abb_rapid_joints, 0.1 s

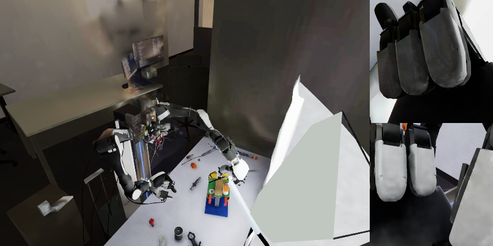R joints -74 -37 42 -46 67 -122, 312 -175 150, 57 14 -81, 20 -98 -3, 33, tips 33 104 75, 35 45 80, 22 77 10, 38 76 -3, 52 74 -17. L joints -4 -107 114 -150 -72 -154, 531 41 207, -38 -31 -87, 87 21 -45, 68, tips 29 -114 77, 30 -20 80, 21 -71 12, 36 -70 -1, 51 -70 -13. Camera 782 -809 1092, -45 72 -53, 85 53 0
T_ROB_R: MoveAbsJ [-73.6,-36.8,42.1,-45.6,66.9,-122.3], vmax, fine, tool0;
T_ROB_R: g_MoveTo 32.9;
T_ROB_R: Set_thumb [33.1,103.7,75.5];
T_ROB_R: Set_index [35.4,45.1,79.9];
T_ROB_R: Set_middle [22.3,77.3,9.7];
T_ROB_R: Set_ring [38.2,75.7,-3.1];
T_ROB_R: Set_little [51.8,74.1,-17.4];
T_ROB_L: MoveAbsJ [-4.4,-107.0,113.5,-149.7,-71.7,-153.9], vmax, fine, tool0;
T_ROB_L: g_MoveTo 68.2;
T_ROB_L: Set_thumb [29.3,-114.1,77.4];
T_ROB_L: Set_index [30.3,-19.6,80.4];
T_ROB_L: Set_middle [21.2,-70.9,11.7];
T_ROB_L: Set_ring [35.5,-69.9,-0.7];
T_ROB_L: Set_little [51.1,-69.6,-12.6];

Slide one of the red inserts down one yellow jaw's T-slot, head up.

T_ROB_R: MoveAbsJ [-82.6,-36.0,45.5,-44.2,74.5,-121.2], vmax, fine, tool0;
T_ROB_R: g_MoveTo 39.5;
T_ROB_R: Set_thumb [33.2,103.1,75.3];
T_ROB_L: g_MoveTo 70.4;
T_ROB_L: Set_thumb [29.3,-113.8,77.4];
T_ROB_L: Set_index [30.4,-20.1,80.4];
T_ROB_L: Set_ring [35.5,-69.9,-0.6];
